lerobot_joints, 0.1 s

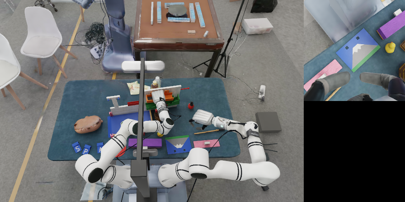R joints -12 -59 87 -91 -23 -62 -87, 267 -299 283, -22 27 -94, 61 79 9, 14, tips 3 99 117, -12 114 148, -15 79 83, -30 81 74, -49 81 77. L joints -127 -112 -18 -41 -49 74 56, 504 -125 229, 29 -49 -82, 95 25 18, 4, tips 1 97 112, 26 106 139, 27 71 84, 38 80 72, 51 86 60. Camera -151 -24 1290, 52 -2 -85, -4 -100 0
{"right_j1.pos": -12.2, "right_j2.pos": -59.5, "right_j3.pos": 86.8, "right_j4.pos": -90.6, "right_j5.pos": -22.5, "right_j6.pos": -62.4, "right_j7.pos": -87.4, "right_grip.pos": 13, "right_thumb_x.pos": 3.0, "right_thumb_y.pos": 99.3, "right_thumb_z.pos": 116.9, "right_index_x.pos": -12.4, "right_index_y.pos": 113.8, "right_index_z.pos": 148.2, "right_middle_x.pos": -14.5, "right_middle_y.pos": 78.8, "right_middle_z.pos": 83.1, "right_ring_x.pos": -30.3, "right_ring_y.pos": 80.9, "right_ring_z.pos": 74.0, "right_little_x.pos": -49.3, "right_little_y.pos": 80.9, "right_little_z.pos": 76.8, "left_j1.pos": -127.2, "left_j2.pos": -112.1, "left_j3.pos": -18.5, "left_j4.pos": -41.2, "left_j5.pos": -48.8, "left_j6.pos": 73.5, "left_j7.pos": 56.4, "left_grip.pos": 4, "left_thumb_x.pos": 1.1, "left_thumb_y.pos": 96.5, "left_thumb_z.pos": 112.5, "left_index_x.pos": 25.8, "left_index_y.pos": 105.8, "left_index_z.pos": 139.5, "left_middle_x.pos": 27.4, "left_middle_y.pos": 71.3, "left_middle_z.pos": 84.3, "left_ring_x.pos": 38.0, "left_ring_y.pos": 79.5, "left_ring_z.pos": 72.0, "left_little_x.pos": 51.2, "left_little_y.pos": 85.9, "left_little_z.pos": 59.6}

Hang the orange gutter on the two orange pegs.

{"right_j1.pos": -12.2, "right_j2.pos": -59.5, "right_j3.pos": 86.8, "right_j4.pos": -90.6, "right_j5.pos": -22.5, "right_j6.pos": -62.4, "right_j7.pos": -87.4, "right_grip.pos": 20, "right_thumb_x.pos": 3.1, "right_thumb_y.pos": 99.6, "right_thumb_z.pos": 116.3, "right_index_x.pos": -12.4, "right_index_y.pos": 113.0, "right_index_z.pos": 147.9, "right_middle_x.pos": -14.5, "right_middle_y.pos": 78.8, "right_middle_z.pos": 83.1, "right_ring_x.pos": -30.3, "right_ring_y.pos": 80.9, "right_ring_z.pos": 74.1, "right_little_x.pos": -49.3, "right_little_y.pos": 80.9, "right_little_z.pos": 76.9, "left_j1.pos": -126.8, "left_j2.pos": -112.1, "left_j3.pos": -18.3, "left_j4.pos": -40.3, "left_j5.pos": -48.5, "left_j6.pos": 72.9, "left_j7.pos": 56.8, "left_grip.pos": 0, "left_thumb_x.pos": 1.3, "left_thumb_y.pos": 96.3, "left_thumb_z.pos": 113.2, "left_index_x.pos": 25.9, "left_index_y.pos": 106.0, "left_index_z.pos": 139.6, "left_middle_x.pos": 27.3, "left_middle_y.pos": 71.3, "left_middle_z.pos": 84.2, "left_ring_x.pos": 38.0, "left_ring_y.pos": 79.5, "left_ring_z.pos": 72.0, "left_little_x.pos": 51.2, "left_little_y.pos": 85.9, "left_little_z.pos": 59.6}
